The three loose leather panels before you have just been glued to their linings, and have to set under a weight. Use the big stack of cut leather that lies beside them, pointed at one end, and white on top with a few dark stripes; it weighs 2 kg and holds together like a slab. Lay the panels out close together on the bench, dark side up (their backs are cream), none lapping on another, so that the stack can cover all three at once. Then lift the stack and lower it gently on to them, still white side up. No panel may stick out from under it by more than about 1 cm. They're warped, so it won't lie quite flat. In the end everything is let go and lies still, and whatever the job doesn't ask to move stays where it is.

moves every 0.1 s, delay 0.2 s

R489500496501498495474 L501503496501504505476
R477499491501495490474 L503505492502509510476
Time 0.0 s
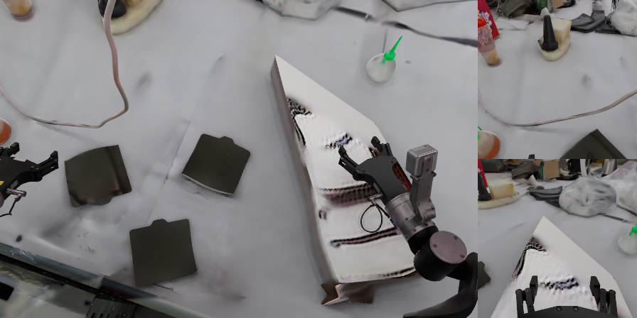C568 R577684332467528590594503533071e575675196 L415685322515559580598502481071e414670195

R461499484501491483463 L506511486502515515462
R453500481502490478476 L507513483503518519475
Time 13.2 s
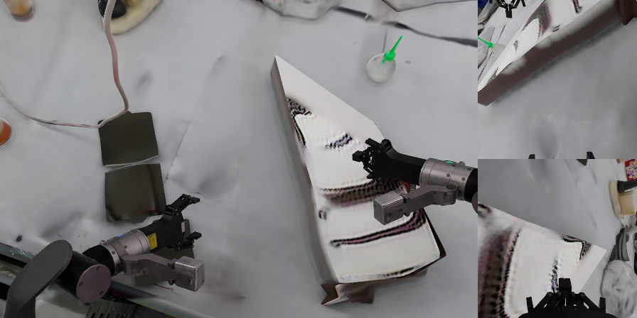C568 R574682325438562548476427564000e629631215 L494701295564559549507559419070e401661201

R571510494494504499500 L558502511497500495500
R570512495494504499500 L556504512497500496500
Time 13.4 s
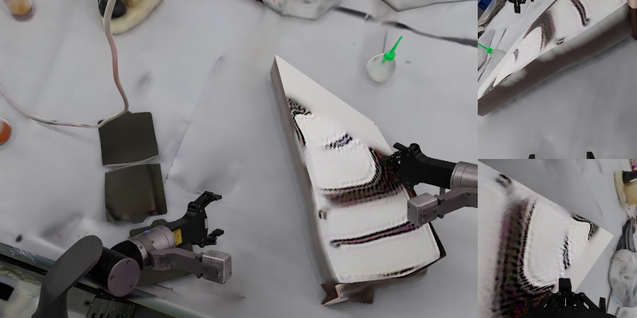C568 R591683322439565546477430568000e630626214 L508702297566558548510557418070e411669207

R553530497495504500500 L555507512498499496500
R537543500496504500500 L555509512498499496500
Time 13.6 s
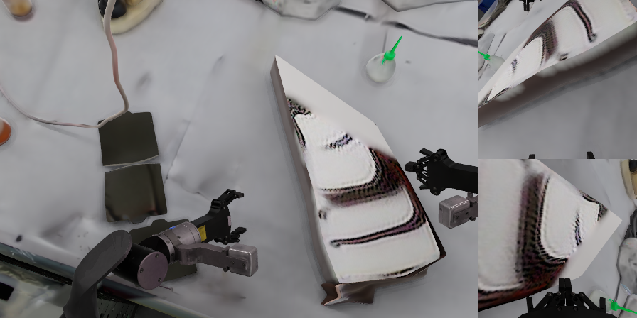C568 R605685320440567544479434572000e631625215 L519703299568557547512554417070e419673211

R513551500496502501500 L551515510498500497500
R499549503 L546518510499499498500
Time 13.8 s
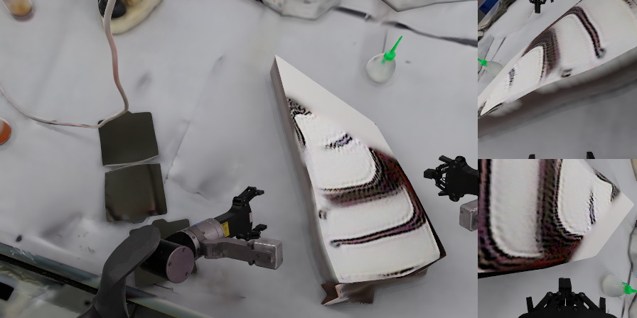C568 R614690319441568543480436574000e630627217 L528704301569556547513553416070e426675215

R492538502 L535516507
R492526501 L526510505
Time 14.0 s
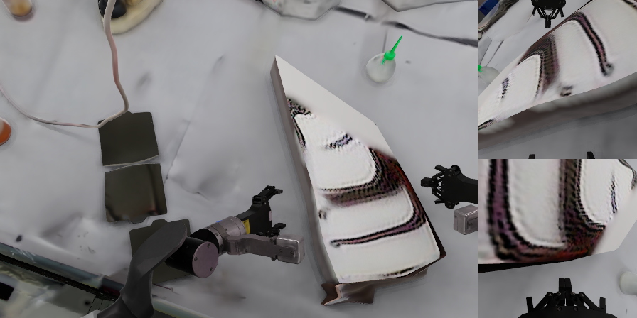C568 R618703318442570542481439577000e626636221 L540708303570555546515551415070e436677218

R497512501 L513504504
R498503500 L505500502e501499506
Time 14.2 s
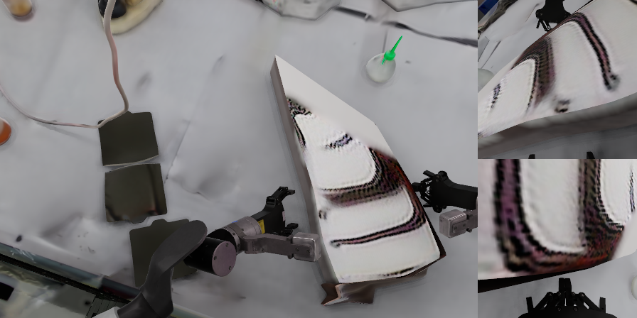C568 R616711318442570542481439577000e623641223 L547711304570555546516551415070e442678220

L500499501e497499505
hold
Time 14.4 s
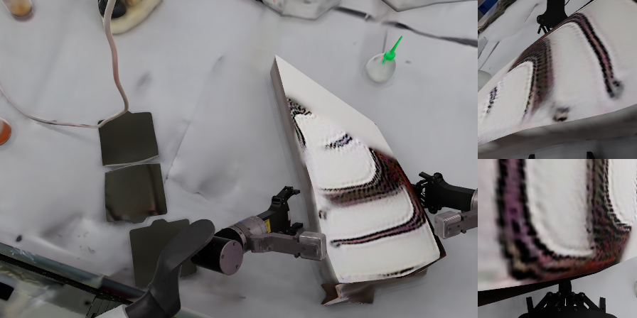C568 R616713318441570542482438577000e622642224 L549712304570555546516550415070e444678221

hold
hold
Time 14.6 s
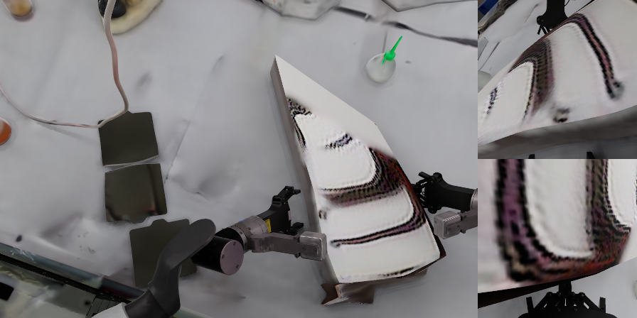C568 R615713318441569542481438576000e622642224 L549712304570555546516551415070e443677222

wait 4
R495500499 L506501501499501500500
R490500498 L512501502
R488501496 L513501502
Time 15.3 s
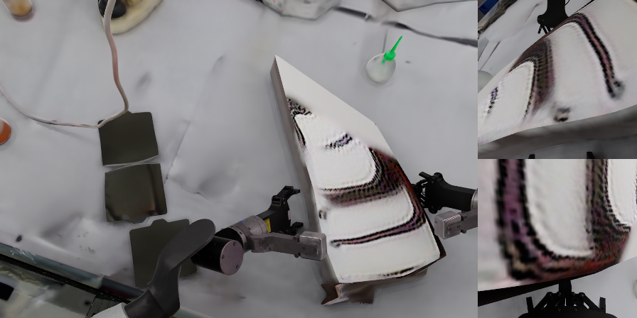C568 R615713318442569542482438576000e622642223 L549712304570555546516551415070e443677222

R489501496 L511501502
R491501497 L509498501e500497510
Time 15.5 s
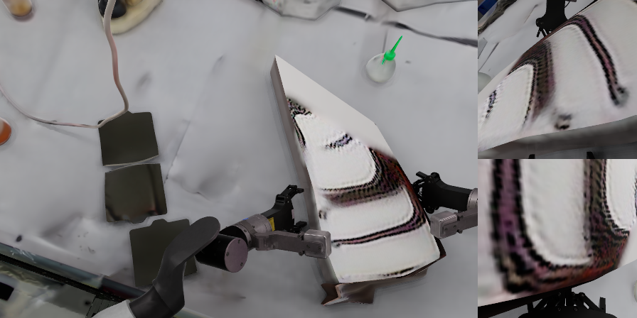C568 R613712318442569542482438576000e623642222 L552712305570555545515550415070e445677223

R489500497500498502500 L510494498500501498500e497497511
R486499498501497503500 L512489497502503497500
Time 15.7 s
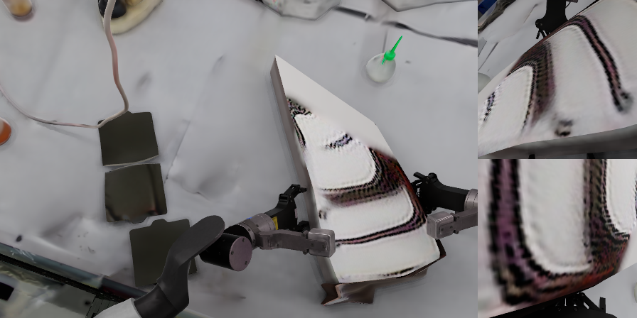C568 R612712318442570543482438577000e623642220 L553712305570556545516550415070e446677224

R483497498501496504500 L515485497503503497500
R481494500502496504500 L518479497503504496500
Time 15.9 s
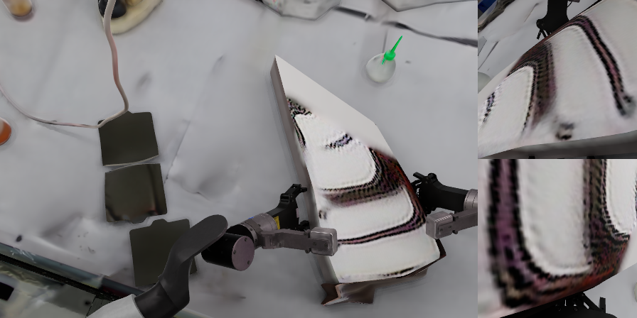C568 R612712318442570543482438577000e623642220 L554712306569556545516549415070e445676226

R478490501503495505500 L521473496503504494500
R478481501503496505500 L520464496503504494500
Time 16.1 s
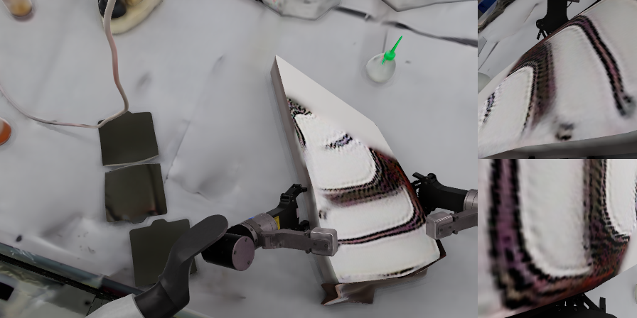C568 R611712318442570542482438577000e623642220 L554712306569556545516550415070e445676227

R479471502503496505500e509485496 L519456495503504494500e497495514
R474465503504496505500e511481494 L514452494504504494500e491494515
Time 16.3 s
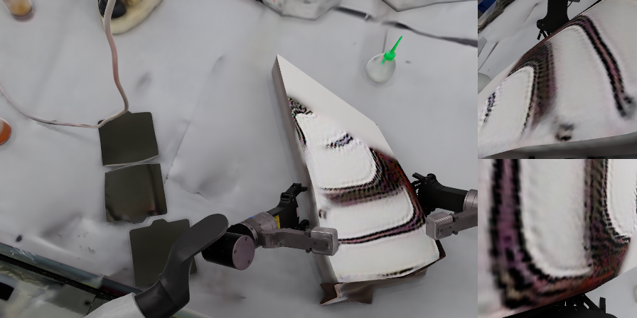C568 R611712317442570542482439577000e624641220 L554711306569556545516550415070e445676227

R469467501503496505500 L507455492504505496500
R462473499503496505500 L500463491503505496500
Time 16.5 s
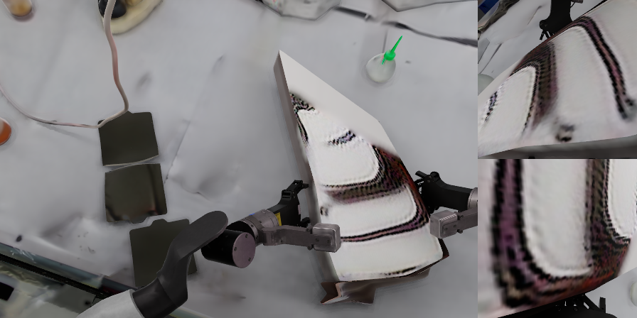C568 R611707317442570542482439577000e626638219 L553706306569555546517550415070e443675229

R458477499503495505500 L496468491502504495500
R451482498503495506500 L491476492502503495500
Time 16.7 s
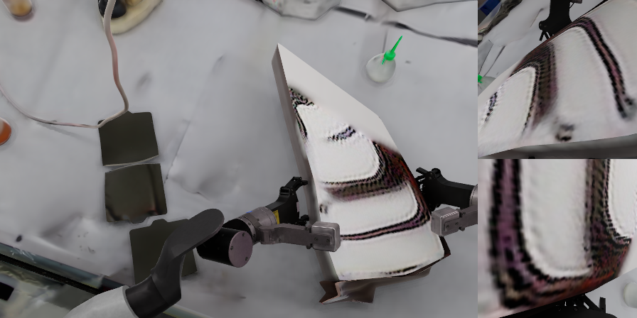C568 R608703317442570542482439577000e627634217 L551701306569555546516551415070e440674231

R448486498503496506500 L487481492502504495500
R443488497503496506500 L483483492502504495500
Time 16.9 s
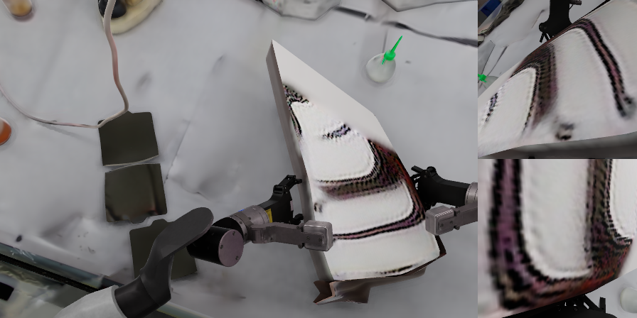C568 R604701317442570542481439577000e628633216 L547699306570555546516550415070e436674230

R441488496502495505500 L481483491502504496500
R454488497502495506500 L495482492503504496500
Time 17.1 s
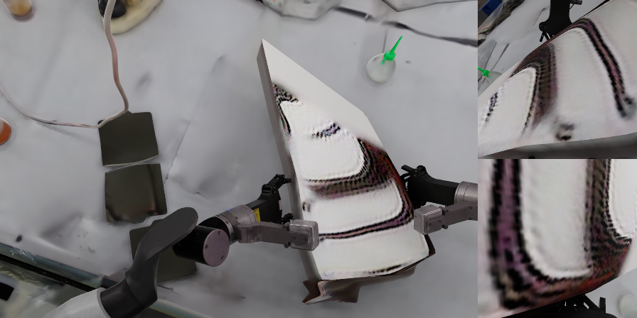C568 R598701317442570542482439577000e628632214 L540699306570555546516550415070e432674228

R454488496503495506500 L495483492503504495500
R448489495503496506500 L489482490502504494500
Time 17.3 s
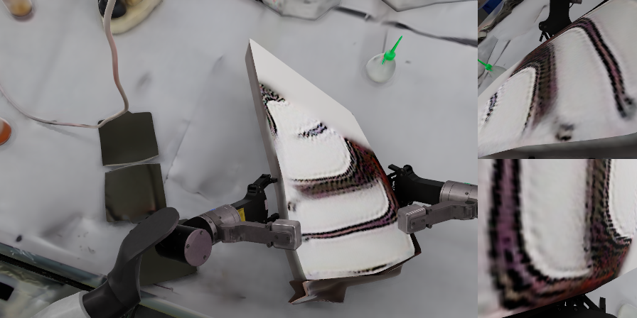C568 R591701317442570541481439577000e628633214 L534699306569556546516550415071e427673227

R449487495503495507500 L490483492502504495500
R448488494502495506500 L489484492502504496500
